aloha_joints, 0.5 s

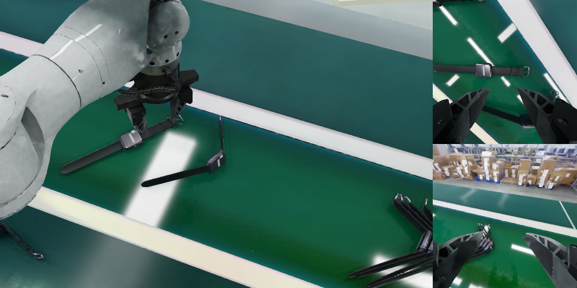R joints -91 -83 117 -119 -27 52 61, 466 -296 153, 80 22 -56, 26 -96 -1, 79. L joints 16 -60 -11 -41 -165 27 86, 530 290 57, -9 2 -100, 77 -63 -8, 52. Camera 96 15 784, 50 19 -85, 36 -93 0
[0.279, -1.055, -0.189, -0.717, -2.878, 0.477, 1.494, 0.66, -1.584, -1.457, 2.042, -2.082, -0.465, 0.916, 1.072, 1.00]

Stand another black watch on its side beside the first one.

[0.348, -0.966, -0.362, -0.605, -2.889, 0.744, 1.496, 0.68, -1.584, -1.457, 2.042, -2.082, -0.465, 0.916, 1.072, 1.00]
